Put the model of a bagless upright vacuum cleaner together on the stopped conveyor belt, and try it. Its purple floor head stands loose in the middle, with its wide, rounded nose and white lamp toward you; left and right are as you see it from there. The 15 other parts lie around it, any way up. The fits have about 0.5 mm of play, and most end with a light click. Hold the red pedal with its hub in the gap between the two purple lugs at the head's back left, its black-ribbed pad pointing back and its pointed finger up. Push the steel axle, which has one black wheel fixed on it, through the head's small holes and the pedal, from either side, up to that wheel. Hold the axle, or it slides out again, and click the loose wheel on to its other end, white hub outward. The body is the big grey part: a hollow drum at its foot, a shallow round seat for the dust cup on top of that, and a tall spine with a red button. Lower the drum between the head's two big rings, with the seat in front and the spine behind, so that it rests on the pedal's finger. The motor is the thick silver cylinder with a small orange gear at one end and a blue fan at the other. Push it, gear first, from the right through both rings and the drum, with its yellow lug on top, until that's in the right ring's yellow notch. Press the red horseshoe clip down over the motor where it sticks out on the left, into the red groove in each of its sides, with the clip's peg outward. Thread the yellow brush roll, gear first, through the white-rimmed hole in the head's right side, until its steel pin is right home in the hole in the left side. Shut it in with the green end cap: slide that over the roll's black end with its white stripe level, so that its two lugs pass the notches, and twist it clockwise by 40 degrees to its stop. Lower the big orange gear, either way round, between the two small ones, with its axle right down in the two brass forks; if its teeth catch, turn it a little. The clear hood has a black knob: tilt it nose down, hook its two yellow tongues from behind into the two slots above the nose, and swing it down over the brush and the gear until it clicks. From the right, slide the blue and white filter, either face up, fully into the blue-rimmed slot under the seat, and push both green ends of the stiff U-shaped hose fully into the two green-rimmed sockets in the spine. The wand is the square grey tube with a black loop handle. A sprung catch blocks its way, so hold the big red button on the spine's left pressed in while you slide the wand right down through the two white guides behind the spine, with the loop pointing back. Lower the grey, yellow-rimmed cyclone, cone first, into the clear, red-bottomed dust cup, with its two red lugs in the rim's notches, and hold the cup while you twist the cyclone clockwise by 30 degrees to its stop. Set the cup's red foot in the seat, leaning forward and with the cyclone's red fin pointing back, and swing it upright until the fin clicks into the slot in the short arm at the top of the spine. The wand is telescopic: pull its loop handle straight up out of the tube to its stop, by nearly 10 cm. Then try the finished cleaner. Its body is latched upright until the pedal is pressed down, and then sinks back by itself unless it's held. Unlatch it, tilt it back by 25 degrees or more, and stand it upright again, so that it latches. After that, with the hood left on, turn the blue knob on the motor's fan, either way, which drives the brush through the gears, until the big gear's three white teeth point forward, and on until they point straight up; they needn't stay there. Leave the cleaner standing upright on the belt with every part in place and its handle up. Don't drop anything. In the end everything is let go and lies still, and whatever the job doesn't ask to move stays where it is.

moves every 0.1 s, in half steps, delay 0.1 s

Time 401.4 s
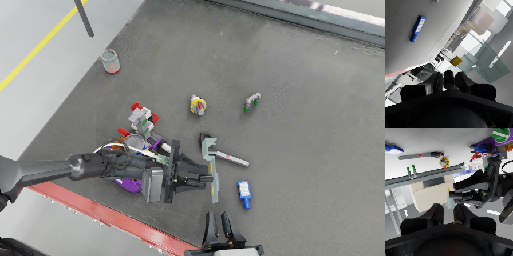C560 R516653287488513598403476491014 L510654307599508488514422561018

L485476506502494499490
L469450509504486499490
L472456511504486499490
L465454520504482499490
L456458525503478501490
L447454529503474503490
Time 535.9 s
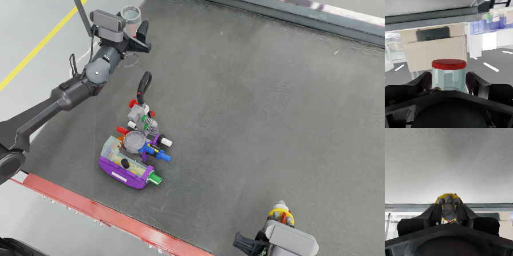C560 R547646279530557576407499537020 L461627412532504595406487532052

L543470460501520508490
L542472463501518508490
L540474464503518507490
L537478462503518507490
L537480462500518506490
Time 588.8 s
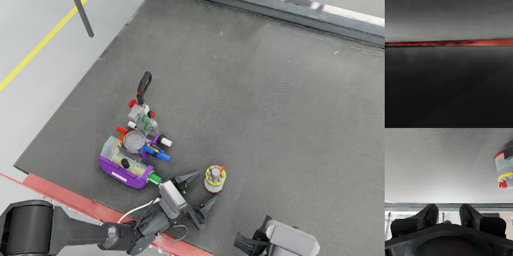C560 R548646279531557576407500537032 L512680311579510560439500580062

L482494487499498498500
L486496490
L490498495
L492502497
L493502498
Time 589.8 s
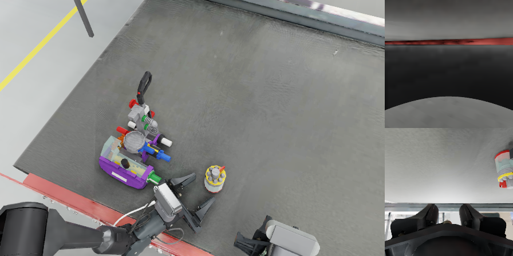C560 R548646279531557576407500537032 L510679309579509561439500579062

hold
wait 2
L500488500501500497515
L500478500500500496515
L500464500502500493508
L500454500501500491500
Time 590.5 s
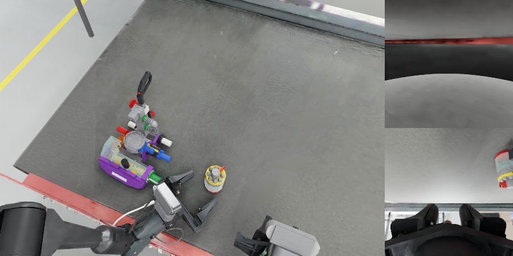C560 R548646279531557576407500537032 L510677309579508561439501579076

L499450498501500491500
L497450499501500491500
L497452499501502491500
L497454499503502490500
L497456499503502490500
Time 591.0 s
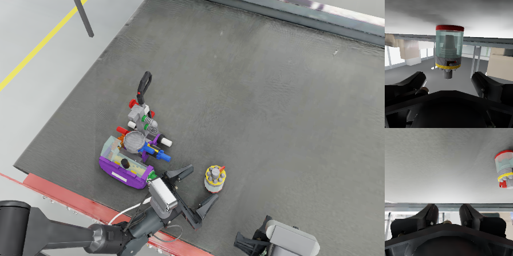C560 R548646279531557576407500537032 L509666309579502561439506579077

L497454499503502492500
L495448498503502490500
L495442498503502490500
L512444498500506494500
L528450496496512500500
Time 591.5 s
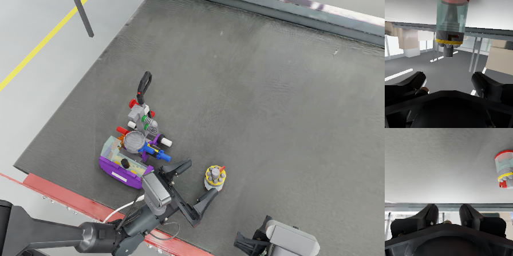C560 R548646279531557576407500537032 L508655309579495561439510579077

L557468493489520511500
L580480491488528519500
L586488489488532526500
L580490487490534530500
L566492488494532530500
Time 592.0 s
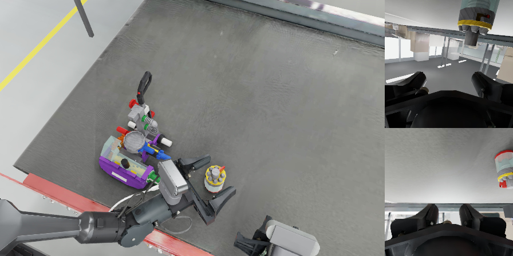C560 R548646279531557576407500537032 L520648308586505550450516585077

L556492489497528531500
L542494493499526530500
L534494494501524530500
L525496497501522530500
L519494499501522530500
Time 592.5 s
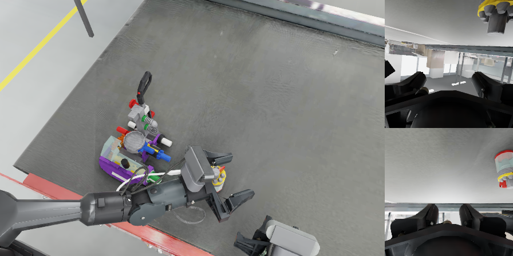C560 R548646279531557576407500537032 L530644306592524532465513593077

L510492503501520532500
L501492504504520533500
L488490509503520537500
L479490512503518542500
L461488517503516546500
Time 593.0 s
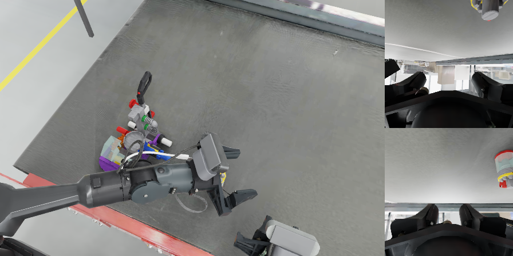C560 R548646279531557576407500537032 L530640306588543519477505597077

L446488522504516550500
L431490526502512551500
L419492529502508551500
L429506523501506542500
L442518518498504535500
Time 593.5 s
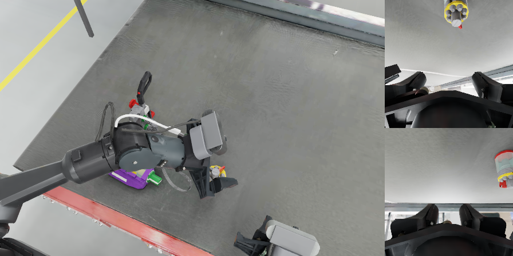C560 R548646279531557576407500537032 L518635312573567516483495598077

L469538508495504527500
L486552503493504522500
L496562501492504518500
L498564501492502518500
L497564499491502516500
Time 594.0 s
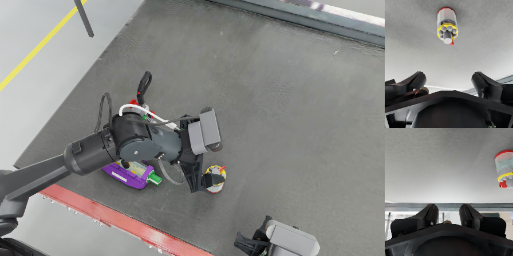C560 R548646279531557576407500537032 L515642313565575514485494599077

L497564497491502516500
L497562497491502516500
L497564497491502516500
L494568496489502517500
L492566497491502516500
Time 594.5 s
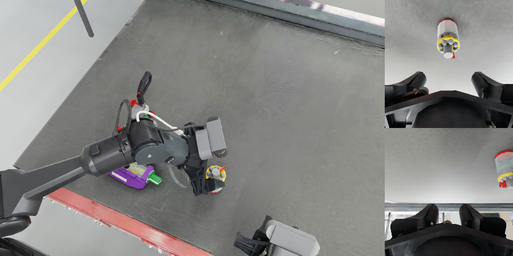C560 R548646279531557576407500537032 L516652314559579512485496599077

L492550495492502514500
L492546497492502514500
L490542497492502514500
L490540497493502511500
L490534495493502511500
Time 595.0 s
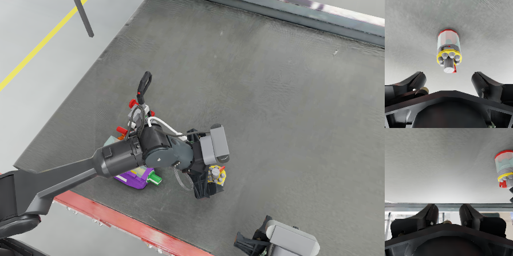C560 R548646279531557576407500537032 L516660314555583511485497599077

L488530496493502511500
L488530496493502511500
L488530496493502511500
L488528496493502511500
L488526496495502510500
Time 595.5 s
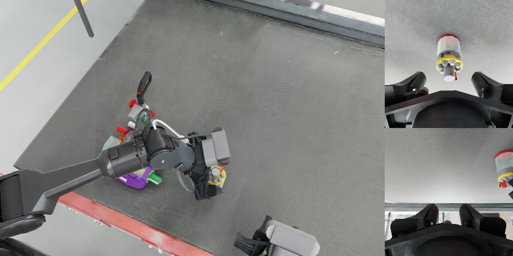C560 R548646279531557576407500537032 L516664314553584510485498599077

L488518496495502508500
L487514494495502508500
L487512494494502507500
L487510494494502507500
L487512494494502507500
L487510494494502507500
L489510493494502507500
L491508493496502506500
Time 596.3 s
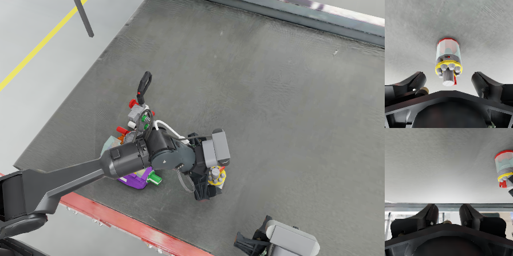C560 R548646279531557576407500537032 L515666314551585509486498599077

L495506493
L499502496
hold
hold
hold
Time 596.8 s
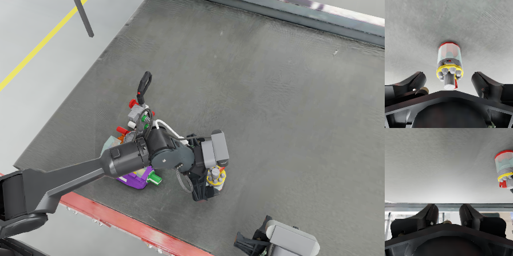C560 R548646279531557576407500537032 L515667314550586508486499599077

hold
L505512502
L510520505
L511522507498500501500
L515518505
L513512506
L511508507
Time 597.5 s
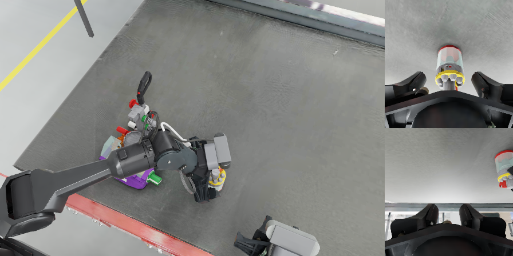C560 R548646279531557576407500537032 L516671314548587506487500599077

L513508506
L513506506
L513506506
L512502504
L510496503
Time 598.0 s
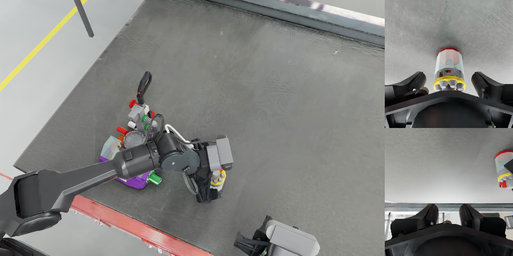C560 R548646279531557576407500537032 L517675314547588506487501599077

L508492503
L507490502
L507490502
L507490502
L505492502
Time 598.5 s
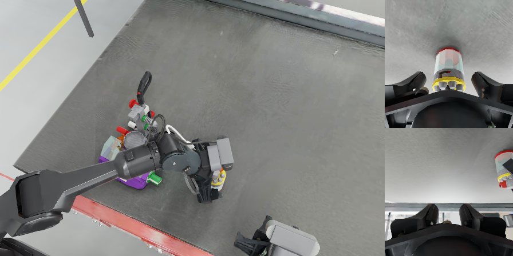C560 R548646279531557576407500537032 L518675315548587506486500599077

L504492500
L502494499
L502496499
hold
L499498498500500500460
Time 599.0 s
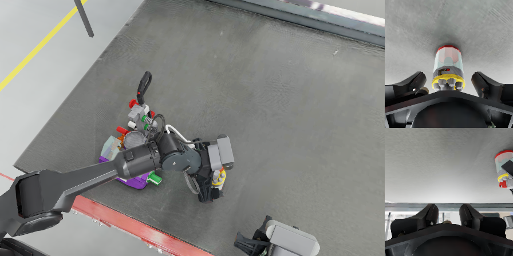C560 R548646279531557576407500537032 L518675315549587507486500599077

L499498498500500500460
L500498500500500500460
L500500500501500502460
L499500498501500502460
L499500498500500500460
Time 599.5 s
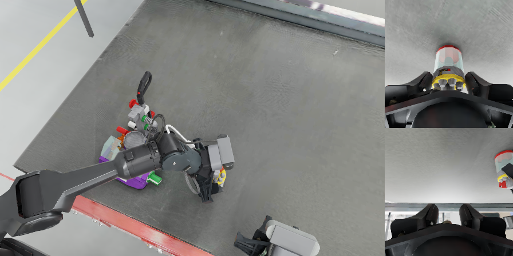C560 R548646279531557576407500537032 L518675315549587507486500599052

hold
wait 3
L499476503
L501454502501498497490
L489428506502496495490
L478414509504496494490
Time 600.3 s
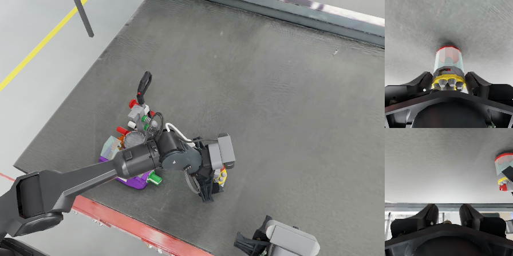C560 R548646279531557576407500537032 L518670315549587507486500599052

L452400514506494493490
L431390522507490491490
L413390524507486491490
L404398528509484490490
L397410526510484488490
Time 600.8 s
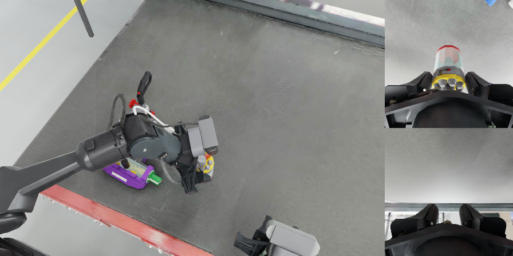C560 R548646279531557576407500537032 L504649316553584513480498598052

L392418526510484488490
L403440522510484488490
L413458520511484489490
L424474520510486492490
L452490520507490495490
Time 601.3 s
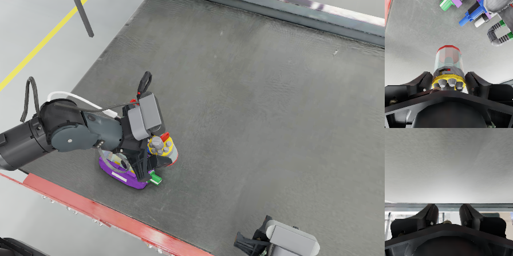C560 R548646279531557576407500537032 L484634318557579523471494595052

L453498522507488495490
L443506524507486495490
L431508526509484495490
L429516533509482496490
L430528541509480496490
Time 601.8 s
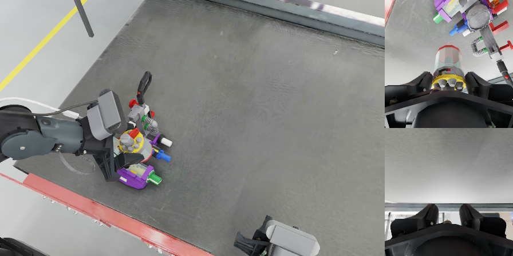C560 R548646279531557576407500537032 L469631318558575531463492592052

L445534542508482499490
L457546550506482500490
L464554558507482502490
L481546550505486502490
L498548550503488503490
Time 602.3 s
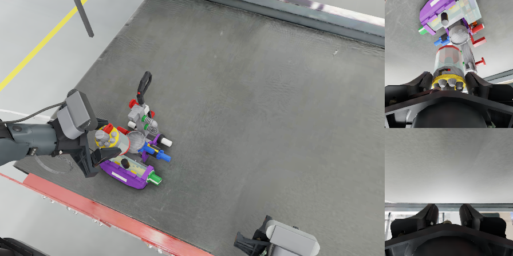C560 R548646279531557576407500537032 L455636325555573542450489586052

L511548551501492504490
L515544546501494504490
L523550543
L526552539
L529550536
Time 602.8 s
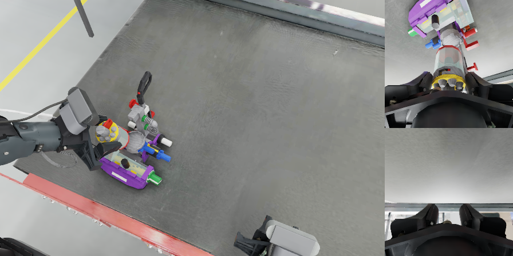C560 R548646279531557576407500537032 L455640329554572544447488584052

L526548535
L520540531
L520540529
L519540527
L521540528
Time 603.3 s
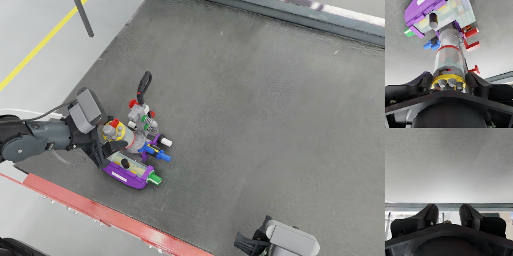C560 R548646279531557576407500537032 L457643331553572544447488584052

L521542528
L519540527
L517534523
L515530522
L512528521
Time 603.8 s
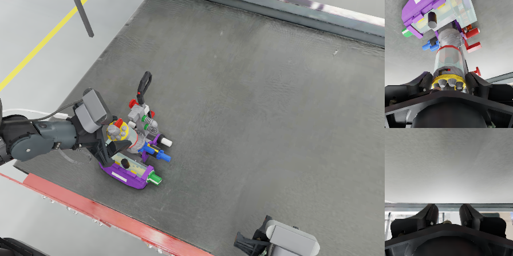C560 R548646279531557576407500537032 L459645333553572544447488584052

L512528519
L512526519
L511520517
L506510511
L503500507
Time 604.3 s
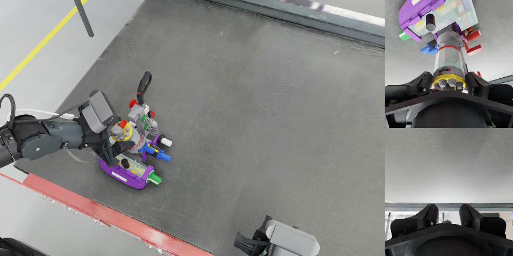C560 R548646279531557576407500537032 L460649334551574544447487584052

L501494504
L501494502
hold
hold
hold
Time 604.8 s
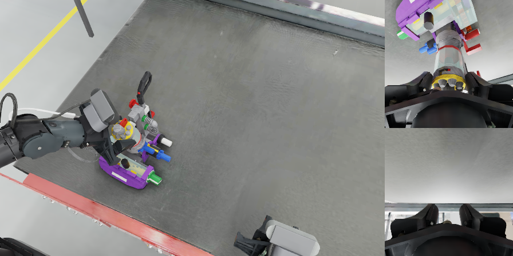C560 R548646279531557576407500537032 L460649335552573544447487584052

hold
L501506502
L501512504498500501490
L502514506
L502518506496500501490
L502518506494498500490
L503518503494498500490
L503512501
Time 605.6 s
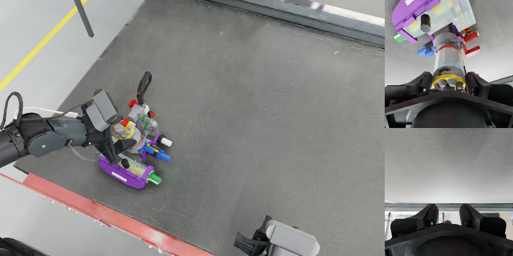C560 R548646279531557576407500537032 L460651337551574544447487584052

L502506499
hold
hold
hold
hold
hold
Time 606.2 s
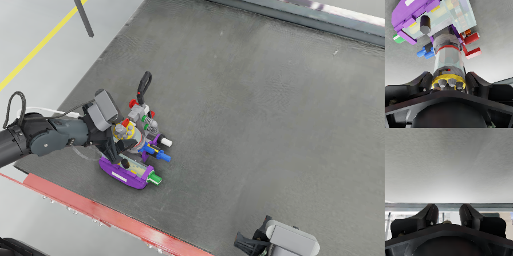C560 R548646279531557576407500537032 L460652337551575543447488584052

hold
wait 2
L502500499
L504502499502500499490
L502500499
hold
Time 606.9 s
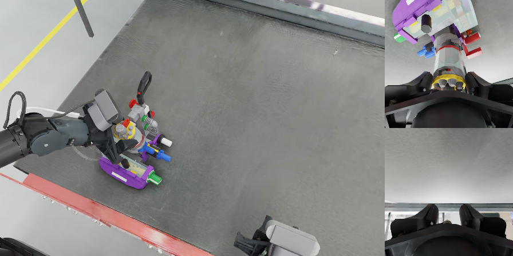C560 R548646279531557576407500537032 L461652337551574543446488584052

L500502496
L500504496
L500502496
hold
hold
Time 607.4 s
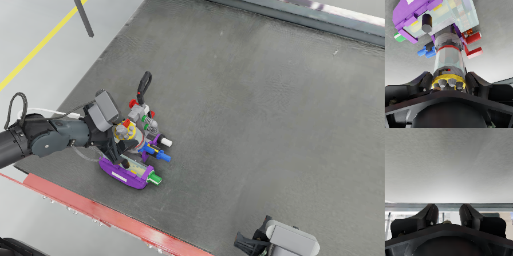C560 R548646279531557576407500537032 L461652337551574543446488584052

hold
L498506501
L498512501
L498512501
L499512503
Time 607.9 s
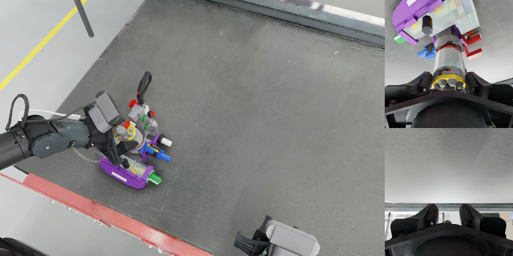C560 R548646279531557576407500537032 L461653336551574543446488583052

L499516503
L498516501
L498514501
L500500500500500500490
hold
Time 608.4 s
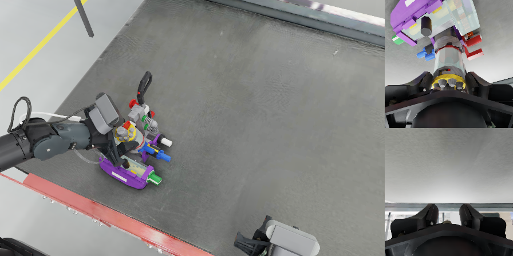C560 R548646279531557576407500537032 L461654337552573544446488583052

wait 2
L499504496
L496506495497500503490
L495508491
L492510490495502504490
L495512493488502509490
L497512497483502513490
L498512501480502514490
L499512503479502512490
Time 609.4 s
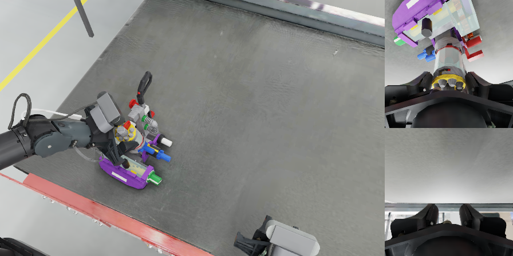C560 R548646279531557576407500537032 L461655337550576541447489584052

L500512500479502512490
L500512500479500512490
L500512500479500512490
L498512501476500511490
L498512501478500510490
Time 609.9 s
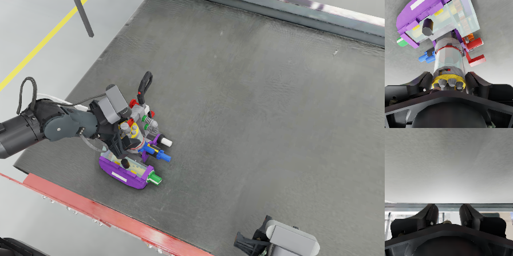C560 R548646279531557576407500537032 L462655339544584532447495585052

L497512499480502510490
L497512497482502509490
L497514497482502509490
L496512495486502508490
L495510493489502504490
